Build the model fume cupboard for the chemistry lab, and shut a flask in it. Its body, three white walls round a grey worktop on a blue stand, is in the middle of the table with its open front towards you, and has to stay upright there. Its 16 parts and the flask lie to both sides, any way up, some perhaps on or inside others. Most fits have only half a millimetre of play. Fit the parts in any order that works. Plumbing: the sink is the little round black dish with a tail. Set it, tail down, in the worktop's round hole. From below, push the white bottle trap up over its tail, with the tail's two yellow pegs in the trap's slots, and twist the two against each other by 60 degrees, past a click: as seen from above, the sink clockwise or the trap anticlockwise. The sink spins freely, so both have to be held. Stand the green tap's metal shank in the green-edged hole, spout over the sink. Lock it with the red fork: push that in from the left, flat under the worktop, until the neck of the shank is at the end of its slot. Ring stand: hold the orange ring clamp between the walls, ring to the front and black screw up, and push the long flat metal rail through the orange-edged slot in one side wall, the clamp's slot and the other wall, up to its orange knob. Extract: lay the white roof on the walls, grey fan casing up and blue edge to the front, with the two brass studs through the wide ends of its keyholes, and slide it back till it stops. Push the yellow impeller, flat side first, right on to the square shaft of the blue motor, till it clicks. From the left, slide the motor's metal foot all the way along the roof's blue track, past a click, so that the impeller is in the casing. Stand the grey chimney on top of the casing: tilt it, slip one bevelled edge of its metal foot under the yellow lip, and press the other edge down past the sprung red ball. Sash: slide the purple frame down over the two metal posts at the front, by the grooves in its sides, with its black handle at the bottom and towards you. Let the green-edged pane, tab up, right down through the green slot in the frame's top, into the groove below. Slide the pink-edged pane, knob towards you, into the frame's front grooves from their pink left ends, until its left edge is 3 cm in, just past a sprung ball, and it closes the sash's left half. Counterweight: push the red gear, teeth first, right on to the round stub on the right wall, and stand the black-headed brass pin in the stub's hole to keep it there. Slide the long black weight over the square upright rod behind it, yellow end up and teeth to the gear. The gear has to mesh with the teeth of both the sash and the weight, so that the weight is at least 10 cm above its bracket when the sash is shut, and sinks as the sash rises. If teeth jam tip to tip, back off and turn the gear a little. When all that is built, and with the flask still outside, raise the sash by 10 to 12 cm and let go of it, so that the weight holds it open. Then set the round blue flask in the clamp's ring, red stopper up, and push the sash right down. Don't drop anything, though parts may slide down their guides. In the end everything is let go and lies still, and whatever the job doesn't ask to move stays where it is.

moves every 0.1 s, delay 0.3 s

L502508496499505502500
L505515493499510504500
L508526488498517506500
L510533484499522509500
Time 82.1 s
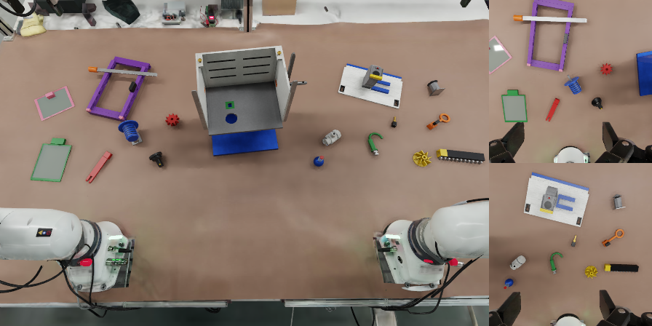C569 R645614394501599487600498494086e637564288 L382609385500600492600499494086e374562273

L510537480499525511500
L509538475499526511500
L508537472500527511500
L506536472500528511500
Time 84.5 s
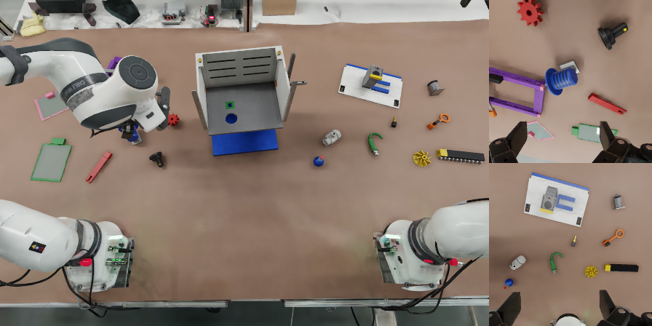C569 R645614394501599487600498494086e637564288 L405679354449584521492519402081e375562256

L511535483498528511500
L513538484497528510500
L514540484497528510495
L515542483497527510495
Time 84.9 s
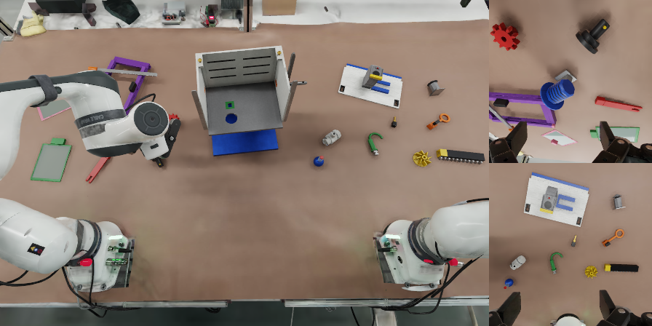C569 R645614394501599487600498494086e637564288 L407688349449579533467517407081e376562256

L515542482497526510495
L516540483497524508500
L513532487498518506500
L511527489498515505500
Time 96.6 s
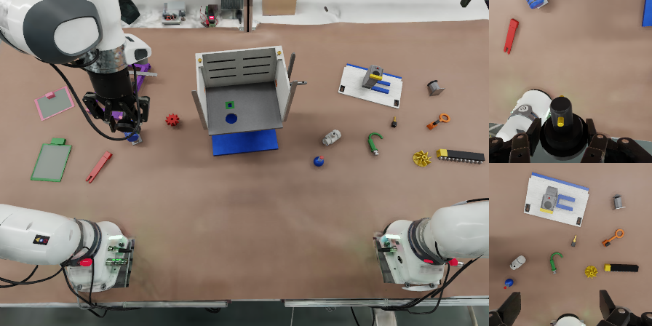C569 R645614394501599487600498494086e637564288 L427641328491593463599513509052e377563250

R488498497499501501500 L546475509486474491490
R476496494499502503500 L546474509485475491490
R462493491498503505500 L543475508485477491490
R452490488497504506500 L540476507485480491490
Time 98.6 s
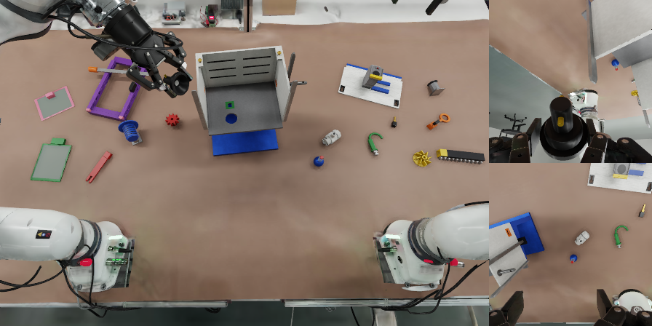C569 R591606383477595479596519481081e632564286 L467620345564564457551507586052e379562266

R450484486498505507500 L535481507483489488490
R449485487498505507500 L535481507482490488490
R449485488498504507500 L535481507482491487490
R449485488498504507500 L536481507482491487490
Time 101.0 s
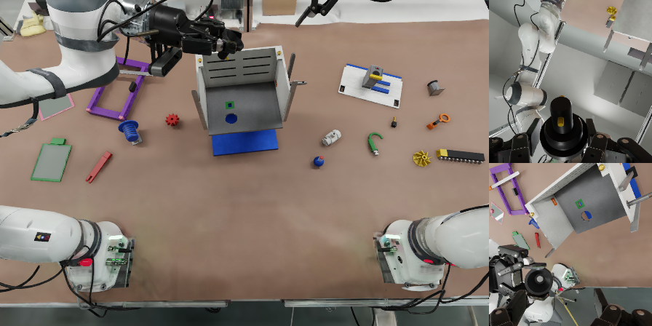C569 R516592365444580476580544460076e622566288 L498602359597506478518542589052e380562273

R482491499497501504500 L501495504
R482491499498501504500 L499496503
R481491498498501504500 L498497501
R484492498498501503500 L499499498
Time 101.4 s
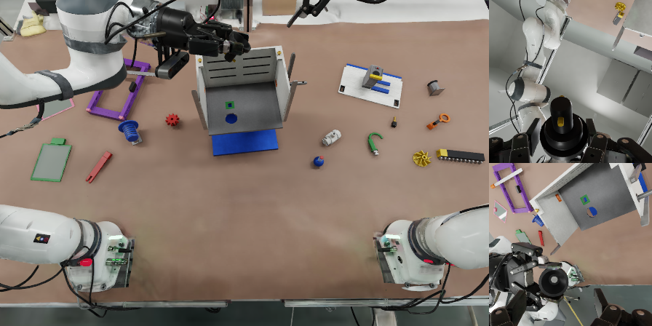C569 R512591364443578475579545459076e621566289 L501601358597503476520544587052e381562275

R487492499498501503500 L499500497
R490492500498501503500 L499501497
R491493501498501502500 L499501498
R491493501498501502500 L499502498
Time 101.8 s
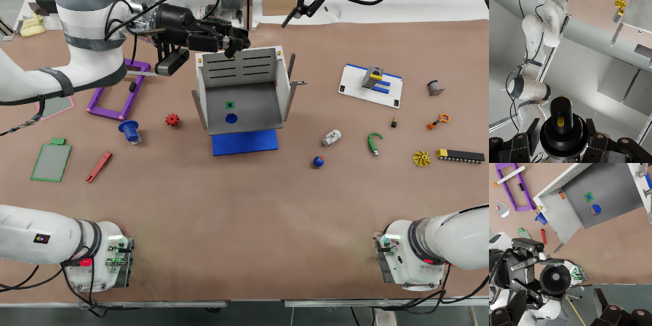C569 R509590363442578475579546458076e621567290 L501600359597502476520544587052e381563276

R492493501498501502500 L499502498
R492494500 L499502499
R495496500 L499502499
R497498500 L499502499
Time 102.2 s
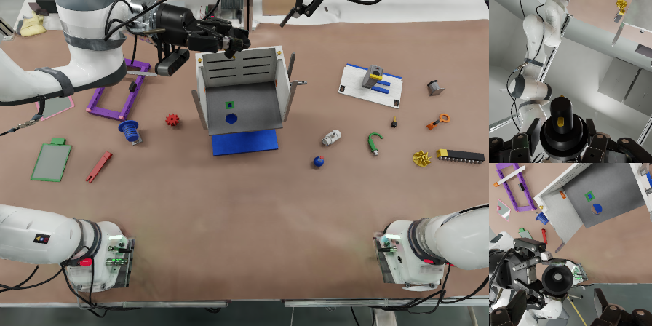C569 R508590364441577475578546458076e620567290 L501600359597502476521544587052e381563276

L499502499
L499502499
L499502499
L499502499
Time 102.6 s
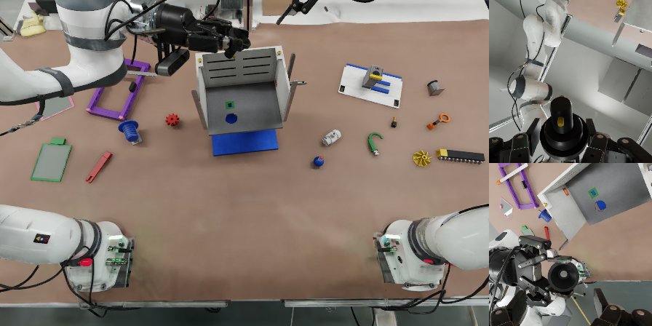C569 R507589364440576475577547457076e620567291 L501600359597502476521544587052e381563276

L499502499
R494509496 L499502499
R487518493 L499502499
R487518494 L499501499
R486523493
R489523494
R490523494
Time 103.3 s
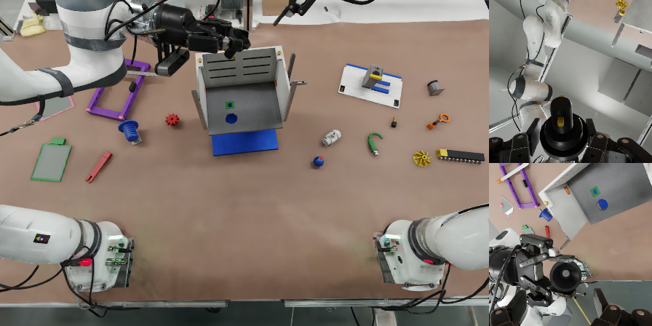C569 R504590363440576474577547457076e619568291 L501601359597502476521544587052e381563276

R492521495
R496516496
R497514497
R498512498
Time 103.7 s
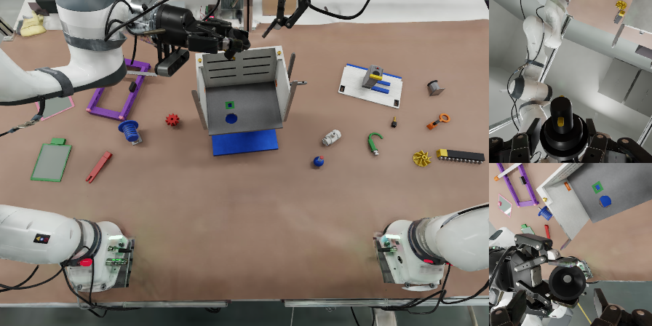C569 R500595361440575474577547456076e618568291 L501601359597503476521544587052e381563276

R498513498
R498514497
R497514497
R498514497
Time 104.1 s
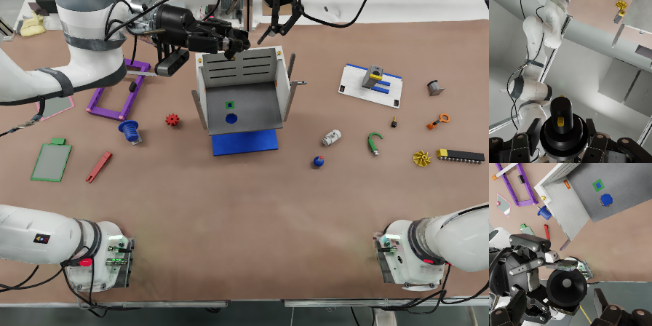C569 R497598360439575474577547456076e618568291 L501601359597503476521544587052e381563276

R499511498
R501509499
R503507500
R503506501
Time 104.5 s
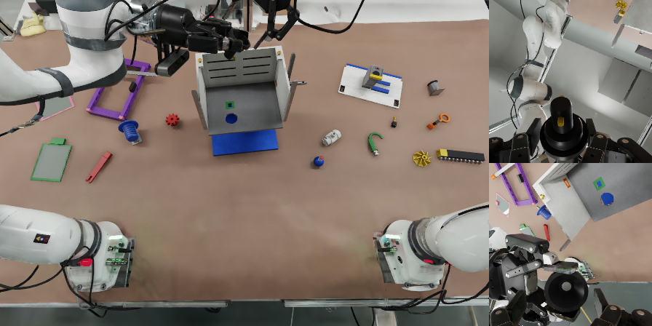C569 R496600359439575474577547456076e618568291 L501601359597503476521544587052e381563276

R503506501
R503506501
R503506501
R504505500
R504503500
R504501500
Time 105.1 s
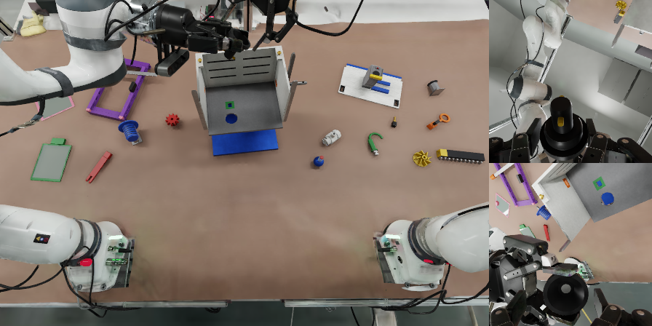C569 R495601359439575474577546456076e618568290 L501601359597503476521544587052e381563275

R504500500
R504499500
R504499500
R503499499
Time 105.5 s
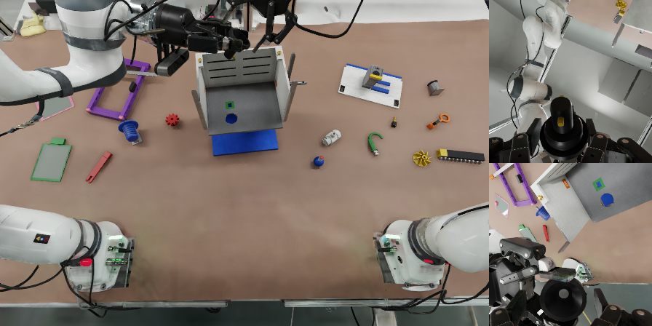C569 R495602359440575474577547456076e618568290 L501600359597503476521544587052e381563275

R503500499
R502501499
hold
hold
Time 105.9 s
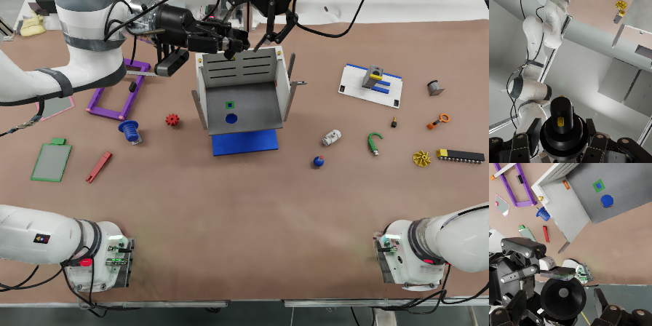C569 R496602359440576475577547457076e618568290 L501601359597503476521544587052e381563275

hold
hold
hold
hold
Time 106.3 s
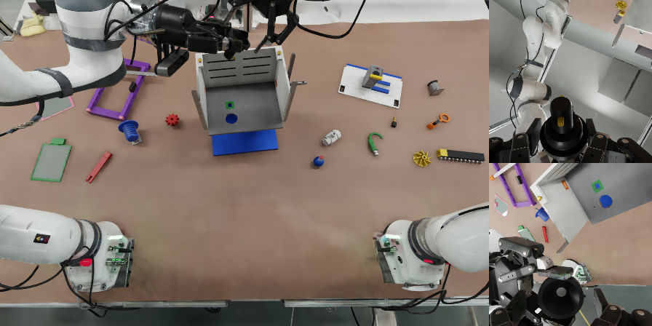C569 R496602359440576475577546457076e618567289 L501601359597503476521544587052e381563275

R499499500499500500460
R499499500499500500460
R499499500499500500460
R499499500499500500460
R500500500499500499460
